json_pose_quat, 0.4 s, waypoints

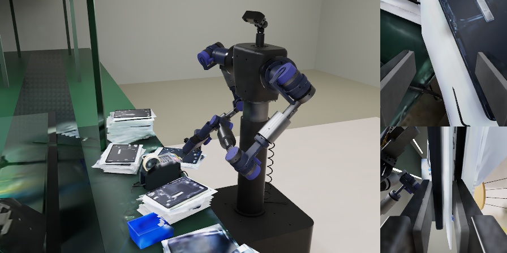R 209 -209 33, 40 92 0, 0 0 -100, 13. L 335 -66 89, 34 -52 -79, -82 -57 3, 46. Camera 936 1677 930, -32 -88 -34, -94 34 0
{"right": {"position": [0.209, -0.209, 0.033], "rotation": [0.691, -0.694, 0.142, -0.145], "gripper": 0.013}, "left": {"position": [0.335, -0.066, 0.089], "rotation": [0.162, 0.839, -0.434, 0.283], "gripper": 0.046}}

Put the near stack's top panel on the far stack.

{"right": {"position": [0.211, -0.208, 0.029], "rotation": [0.691, -0.693, 0.144, -0.145], "gripper": 0.000}, "left": {"position": [0.336, -0.067, 0.097], "rotation": [0.174, 0.839, -0.427, 0.288]}}
